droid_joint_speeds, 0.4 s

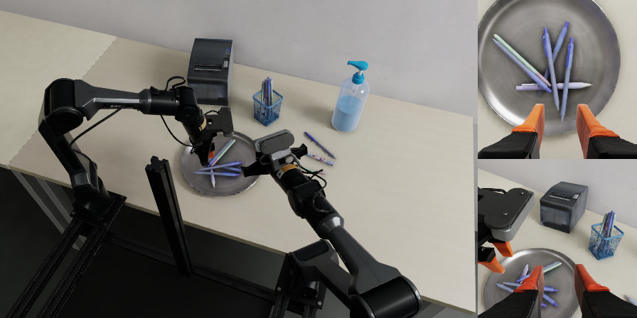R joints 34 44 -22 0 3 0, 198 -114 254, 70 64 -31, 69 -73 5, 30. L joints -54 91 -65 5 56 6, 212 44 149, 22 -11 -97, -87 -47 -14, 30. Camera -398 -278 1019, 56 21 -80, 36 -93 0

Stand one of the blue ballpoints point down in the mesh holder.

[0.17, -0.96, 0.47, 0.08, 0.57, -0.11, 0.70, -0.05, 0.53, -0.37, 0.02, 0.21, 0.06, 0.70]
